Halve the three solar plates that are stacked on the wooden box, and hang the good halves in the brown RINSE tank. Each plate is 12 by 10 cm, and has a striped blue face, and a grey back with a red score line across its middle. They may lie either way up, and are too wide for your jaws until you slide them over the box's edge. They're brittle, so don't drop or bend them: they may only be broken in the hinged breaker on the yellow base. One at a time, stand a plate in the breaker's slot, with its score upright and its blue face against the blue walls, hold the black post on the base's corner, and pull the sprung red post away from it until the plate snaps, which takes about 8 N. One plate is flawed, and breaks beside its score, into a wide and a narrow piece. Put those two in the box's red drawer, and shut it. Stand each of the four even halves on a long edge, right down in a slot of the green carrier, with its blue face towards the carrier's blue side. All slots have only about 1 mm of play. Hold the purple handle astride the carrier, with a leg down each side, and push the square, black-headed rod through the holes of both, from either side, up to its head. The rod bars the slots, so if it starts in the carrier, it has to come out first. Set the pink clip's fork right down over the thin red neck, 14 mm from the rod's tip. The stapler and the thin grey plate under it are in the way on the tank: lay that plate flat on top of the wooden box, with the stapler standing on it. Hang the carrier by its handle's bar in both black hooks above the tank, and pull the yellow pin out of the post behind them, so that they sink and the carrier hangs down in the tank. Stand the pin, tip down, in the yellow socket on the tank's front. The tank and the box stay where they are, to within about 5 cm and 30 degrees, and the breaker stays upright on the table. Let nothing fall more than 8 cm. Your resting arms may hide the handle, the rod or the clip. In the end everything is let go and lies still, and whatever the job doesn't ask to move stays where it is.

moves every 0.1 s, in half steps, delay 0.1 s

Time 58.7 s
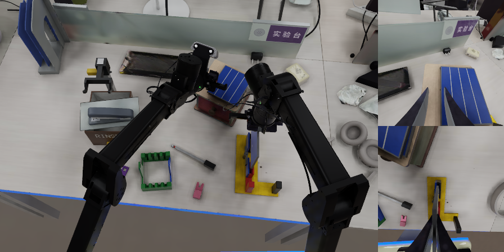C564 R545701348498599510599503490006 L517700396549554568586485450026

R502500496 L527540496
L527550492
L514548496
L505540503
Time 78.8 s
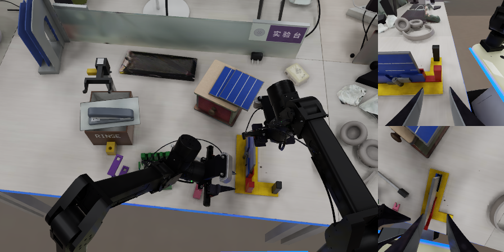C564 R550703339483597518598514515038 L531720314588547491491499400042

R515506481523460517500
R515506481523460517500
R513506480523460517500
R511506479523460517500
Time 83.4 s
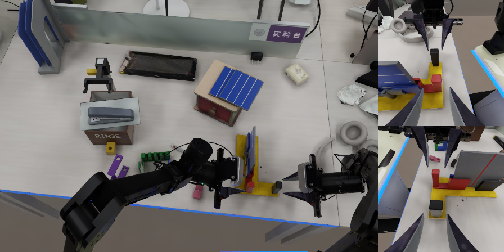C564 R565723311417555505507501600038 L539723313588546491490500401042

R485500503497504505500 L516512500
R483500502497504505500 L514512503
R481500501497504505500 L514514503
R483500502497502505500 L515514501
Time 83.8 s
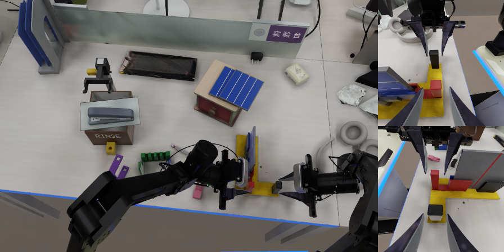C564 R563725311417555506508501600038 L543724313588546491490500401042

R486500501496502507500 L515514501
R486500501496504507500 L514514503
R487498500494504506500 L510510503
R491496500495502504500 L503508504
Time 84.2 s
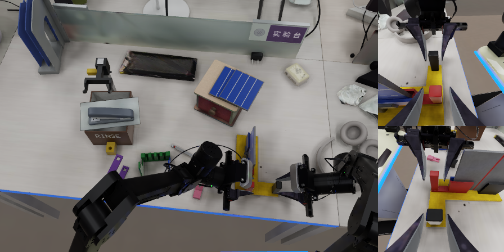C564 R561726311417555506508501600038 L545726312588546491489500401042

R494494499497502505500 L500506504
R494494499497502505462 L500508504499498502460
R494494499497502505462 L501508503499498502460
R496494500497502505477 L501506503499500502472
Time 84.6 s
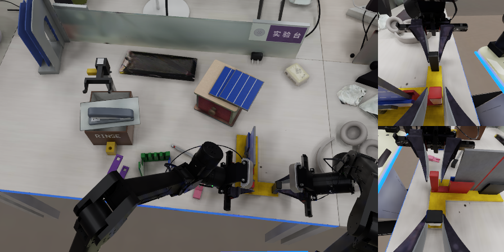C564 R561726311417555506508501600024 L546726312588546491489500401028

R496494500497502505479 L499508502499500502483
R494494499497502505479 L500508500499500502483
R494494499497502505479 L500508500499500502483
R494494499497502505490 L500506500
R496494500497502505490 L500508500
R496494500497502505490 L500508500
R494494499497502505490 L499508502
R494494499497502505490 L499506502
R494494499497502505490 L500506500
R494494499 L500508500
R496494500497502505490 L500508500
R496494500497502505490 L500506500
R494494499497502505490 L500508500
R494494499497502505490 L500508500
R494494499497502505490 L500506500
R494494499 L500506500
R496494500 L499508502
R496494500 L499508502
R496494500 L500508500
R496494500 L500506500
R496494500 L490508501499506502490
R496494500 L481510501499510502490
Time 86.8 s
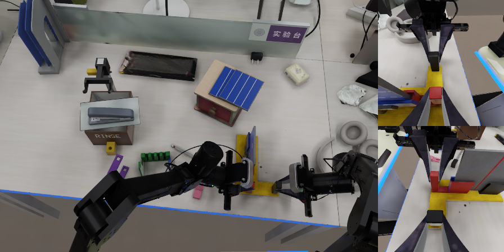C564 R561726311417555506508502600022 L546726313588546491489500401018

R496494500 L477512497500516500490
R496494500 L474512497501518503490
R497496501 L473514499501518503490
R497496501 L470516500501518503490
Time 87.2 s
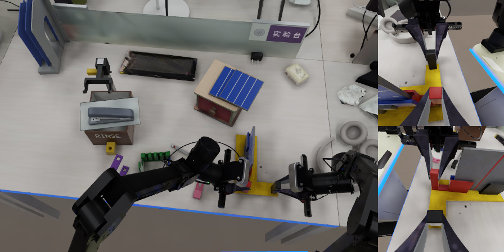C564 R560725311416554505508503600022 L543726312587546483481499402018

L466520500502516501490
L467522502501510503490
L476520503
L479520505
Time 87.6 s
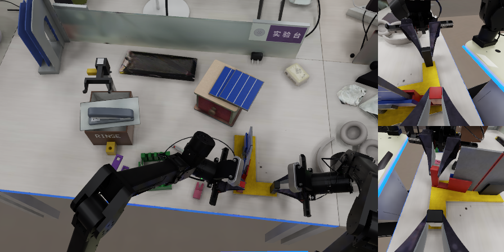C564 R559725311416553505507502600022 L539726312586544475472500404018

L478522506501498507490
L485520506501496507490
R504500500 L493518505501494507490
R504500500 L500516504501494507490
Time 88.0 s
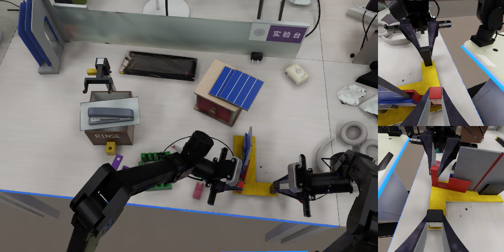C564 R559725311415553504507502600022 L538726312586544474471501404018

L504512505501494507490
L504510505501494507490
L501512503501496507490
L498512504502496505490
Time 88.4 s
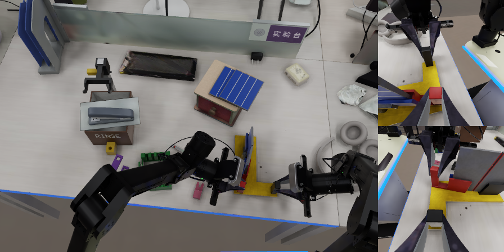C564 R559725311415553505508503600022 L539725312586545475473500404018

L496514503
L495512504
L495512504
L496514503
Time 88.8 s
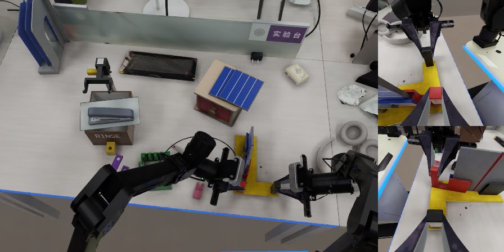C564 R560725311415553505508503600022 L539725312586545476473500404018

L496514503
L496514503
L496512503
L496514503
L496512503
L495512502
L495512502
L504510500500494504490
L513510500500486504490
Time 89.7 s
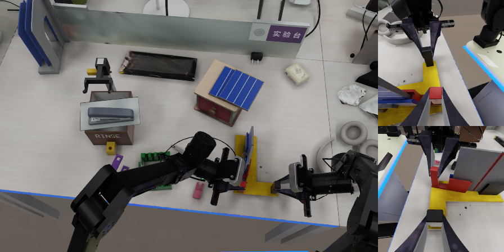C564 R560725311415553505508503600022 L540726312586545477474500404018

L520508502500482504490
L521508503500480504490
L523508503500480504490
R496500498 L524506502501480503490
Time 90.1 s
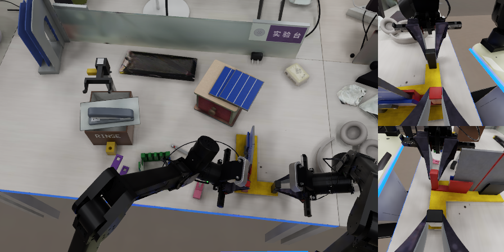C564 R560725312416553506509503600022 L543726313588546485483500401018

R495500497500498500519 L514506499501486503519
R496500495502498501519 L505508498501494503519
R497500496502498501515 L501506498499498502515
R498504499505496498500
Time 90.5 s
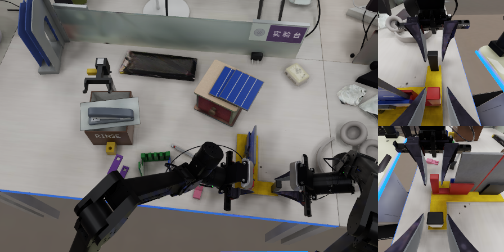C564 R560725312415553506510505599038 L546726312588547491490500401034

R498504499505496498500
R498504499505496498500
R498504499507494499500
R498504499507494499500
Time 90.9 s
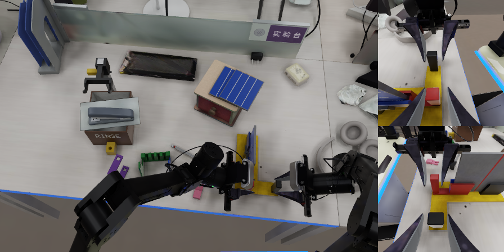C564 R560724311415553506511506599040 L546726312588547491489500401035

R498504499506494497500
R497506501506494497500 L474490502500496500500
R500506500508494498500 L447478501500494500500
R526490498508496498500 L450472500500482500500
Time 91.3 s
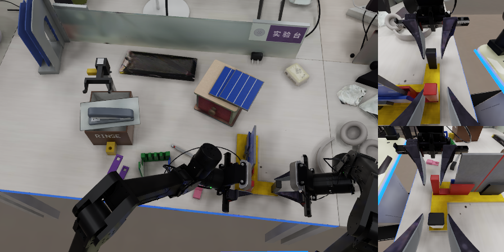C564 R560724311415552506511506599040 L543727312588548492491499400035

R550474495506496497500 L463474496501474498500
R550476491505494496500 L479484493500476500500
R534480487497502494500 L485482494498470499494
R528480490489514492500 L481480497498462499494
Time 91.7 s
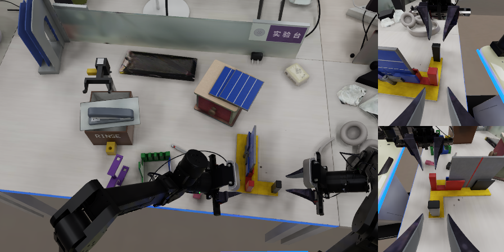C564 R567719312415552509514506599040 L535723311587549505506499400034

R527478496482524490500 L488478500498456499495
R524480497478528490500 L496476507499456497500
R522484501478530490500 L504476514499454497500
R521486503480532491500 L508476515498454499500
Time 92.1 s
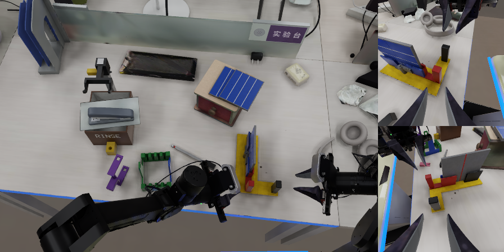C564 R571714312419556516529515595040 L533721311584549524528499404029

R522500519481534492500 L509476516498454499500
R520514534482534495500 L511476517498454499500
R520524552485536499500 L508478518497454501500
R517526564487536500500 L507482517497454501500
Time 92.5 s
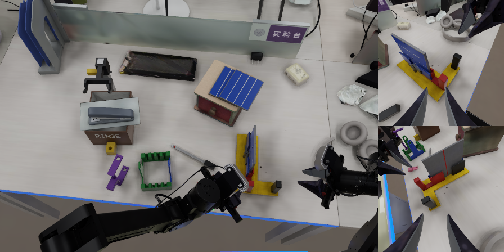C564 R575712316426561528553529579040 L536716313572549549556499417029

R514522571491538504500 L505488516496454503500
R510518574492538507500 L503488515496452503500
R508510573494538511500 L503486515496452503495
R507504575495536513500 L503486515496452503495
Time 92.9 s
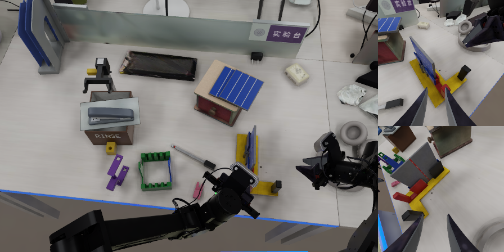C564 R577715328431561540570540560040 L538712316556550566577499436028

R506498574498536517500 L501490514495454504500
R501494573498534520500 L500490513495454504500
R498486572499532522500 L501494514498454504500
R494482570500530525500 L505496516498452504500
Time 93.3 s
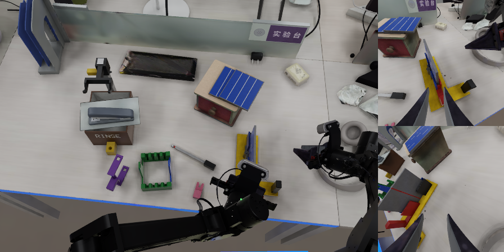C564 R577715339435556551576551541040 L541710318538552577590498456024

R490476565501528528500 L507502520497452505500
R487470561503526529500 L507504520497452505500
R485464558502522530500 L495506513499468506500
R484462555503520531500 L485506503501486507500
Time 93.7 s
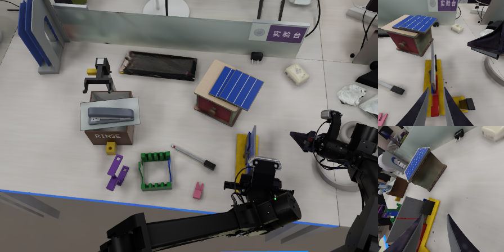C564 R575711351435544562568570521040 L545709322513553584599498486024

R480460549502516533500 L488498500503494504500
R478456545502514533500 L494494503
R476460548501512535500 L494494503
R473466554503512536500 L495496502
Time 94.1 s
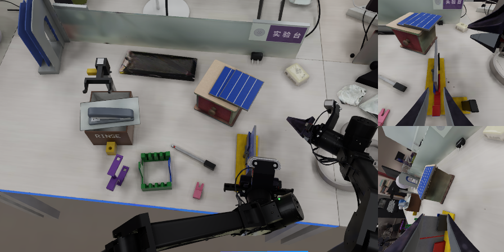C564 R572704358433531568550586510040 L544710322510554584599499489024

R475480566503510536500 L495496502
R477490576504510534500 L495494502
R487490557507508520500 L495494502
R484490555507506520500 L493496501
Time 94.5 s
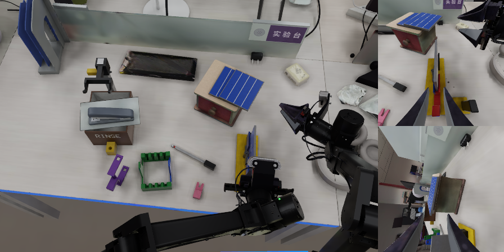C564 R567704369430518570527596502040 L544710322510554584599499489024

R476496565506504526500 L492496502
R469508565504504534500 L492498502
R464504558506504535500 L492496502
R467492553511504522500 L494496503
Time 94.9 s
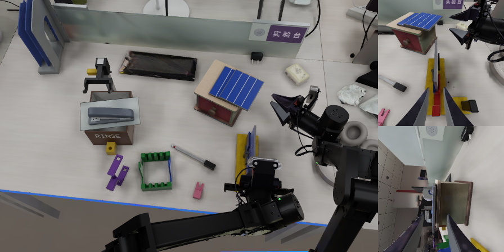C564 R562708379428507569505600496040 L544710322510554584599499489024

R471482546513506509500 L495496502
R478480536513506500500 L495496502
R484486530513506498500 L495496502
R486490526514506496500 L494496503
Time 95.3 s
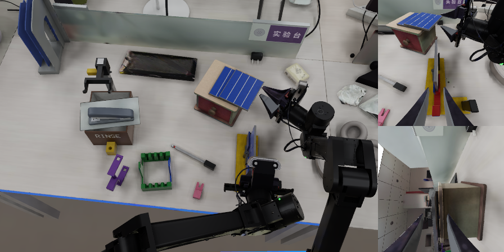C564 R555708385427500569495600495040 L544710322510554584599499489024

R487490525512506495500 L495494502
R495490518512506495500 L495496502
R496490516512506495500 L495498502
R493492517513506493500 L496498500
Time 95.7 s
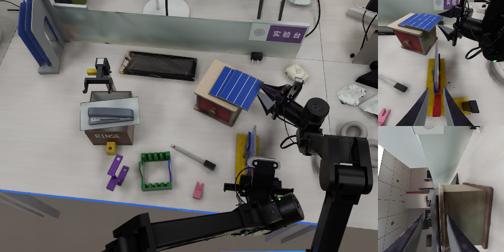C564 R553708388428500569495600494040 L544710322509554584599499490024

R492490519515508494500 L496498500
R489488519515506494500 L495498502
R493488517515506494500 L495498502
R500486513515506494500 L495498502
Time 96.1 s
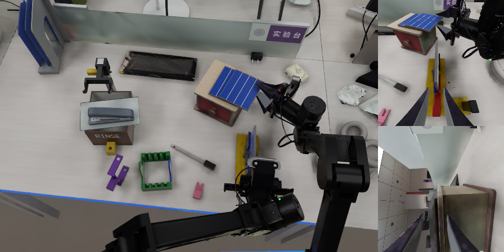C564 R551708390428500569495600494040 L544710322509554584599499490024

R501490510513506493500 L495498502
R502490508513506493500 L495498502
R502490508515506494500 L495498502
R502488508515506494500 L495498502
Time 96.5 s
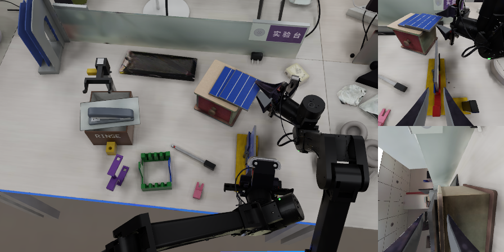C564 R551708391428500569495600494040 L544710322509554584599499490024

R502486508515506494500 L495498502
R502486508515506494500 L496498500
R502486508515506494500
R502486508515506494500
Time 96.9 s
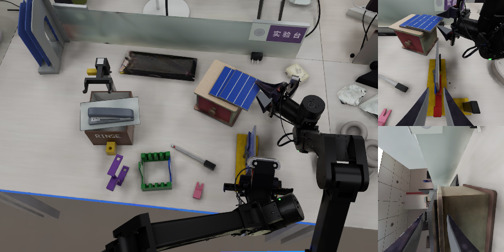C564 R551709391428500569495600494040 L544710322508553584600500490024

R502486508515506494500
R502486508515506494500
R502490505512504495500
R501494503508502498500
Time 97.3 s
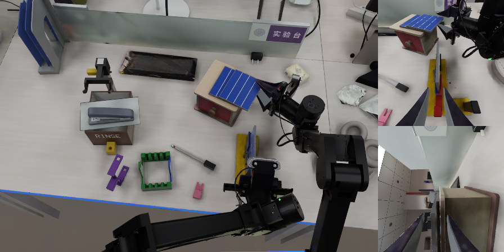C564 R551708391429499571496600497040 L544710322508553584600500490024

hold
hold
hold
hold
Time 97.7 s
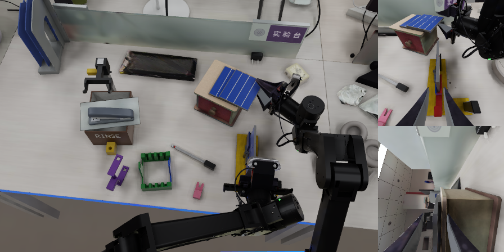C564 R551707391430498571497600500040 L544710322508553584600500490024

L504508518500502500500
L506518535501504498500
L511526542
L509530546
L510522524
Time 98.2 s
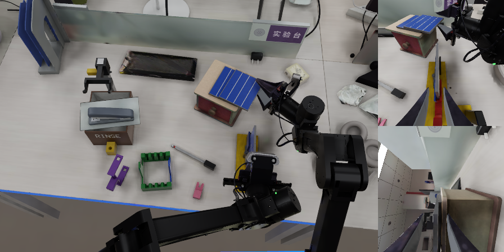C564 R551707392430497571497600500040 L544711326509552585599499490024

L510508507
L511502497498504499476
L510502499498504499476
L509502500498504499489
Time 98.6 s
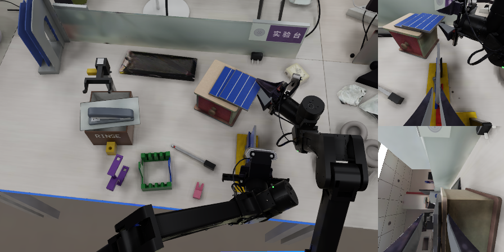C564 R551707392430497571497600500040 L544714330509552585599500490009

L504504500
L504504500
L504504502
L504476502
L503450499
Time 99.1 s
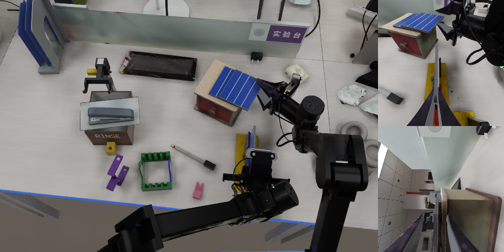C564 R551707392430497571497600500040 L544713330509552585599500489005

L503430499
L501422498
L473436499495502504496
L447452501492506511496
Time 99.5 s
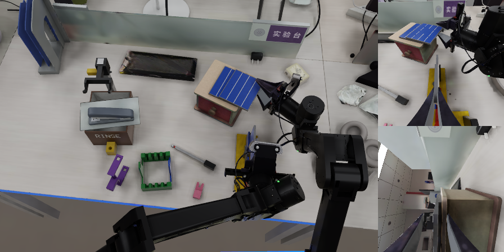C564 R551707392430497571497600500040 L544702330509553584599500489005

L453472502492506511496
L449480506492506511496
L439486503490508515496
L436480501489508517496
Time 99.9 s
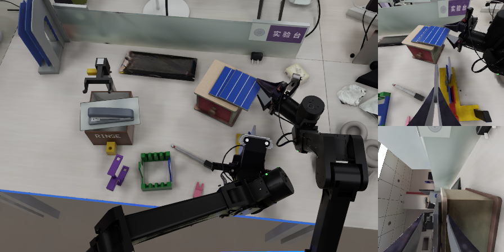C564 R551707392430497571497600500040 L534697330507558581599508486005

L434478500490508515496
L428486498489510517496
L432490495490510515496
L434492491491510513496
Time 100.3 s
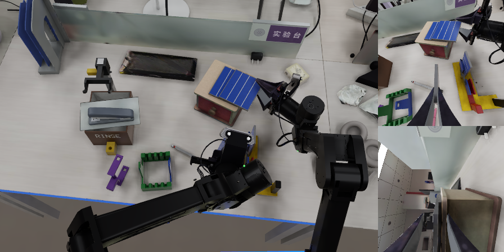C564 R551707392430497571497600500040 L520693329504563577597517482005

L433494489488510514496
L436496488488510514496
L432496488488510514496
L431498485488510514496
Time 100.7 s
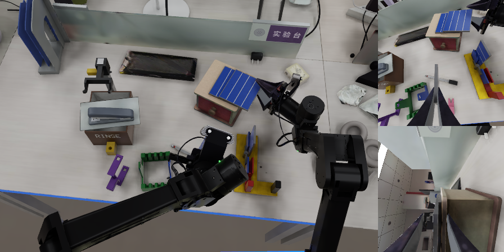C564 R551707392430497571497600500040 L506692327501568573594524476005

L433498484489510512496
L464500492494538540496
L490502497497568569496
L504504500499586586496
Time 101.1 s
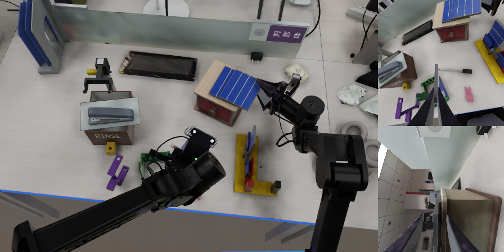C564 R551707392430497571497600500040 L494691326498571570584539463005

L505504498499590590496
L505504498500592591496
L505504498499592593496
L507504499500592591496
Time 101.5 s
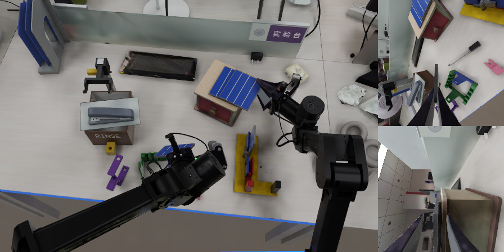C564 R551707392430497571497600500040 L494691326497571571522570432005

L506502501500592591496
L506502501500592591496
L507502499500592591496
L507502499500592591496
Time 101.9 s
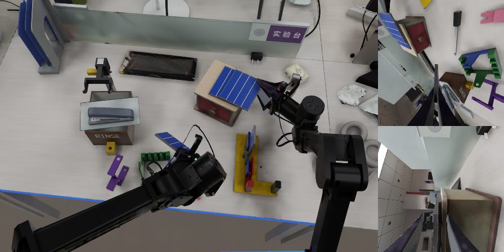C564 R551707392430497571497600500040 L494690327497569572454563438005

L507502499500592591496
L481520497493564562496
L457538495487536536496
L444546494482520520496
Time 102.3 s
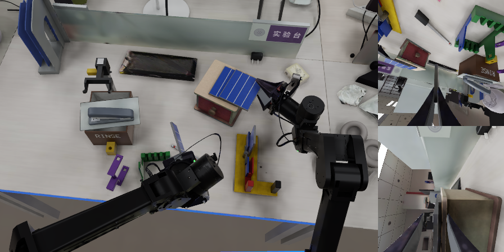C564 R551707392430497571497600500040 L492693326498570571405521476005

L469526499489512508496
L473528495488512505496
L462538491485514508496
L449548486481516510496
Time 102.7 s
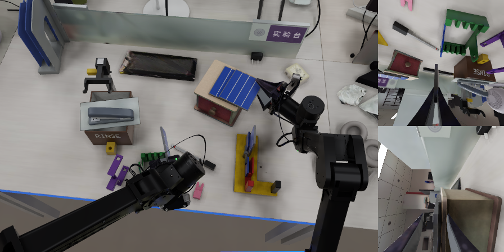C564 R551707392430497571497600500040 L482699325496576565402511481005

L450546484484516509496
L459540482485516508496
L469534486485514506496
L474530488487512502496
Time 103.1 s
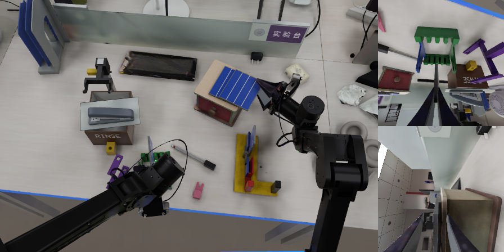C564 R551707392430497571497600500040 L471708322495582558401502488005

L486520492491510500496
L496518495494508499496
L502520496496506498496
L499522497
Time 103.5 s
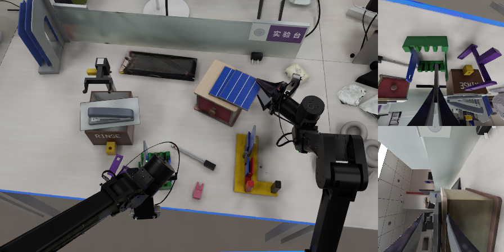C564 R551707392430497571497600500040 L467712320495584554400500491005

L501518498496504498496
L503516499
L503516499
L501518498496504498496
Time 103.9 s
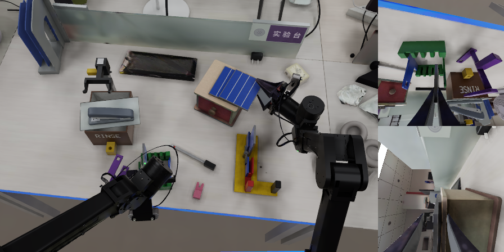C564 R551707392430497571497600500040 L466715320495584553400499492005

L503514499
L505508498
L507504499
L507502499
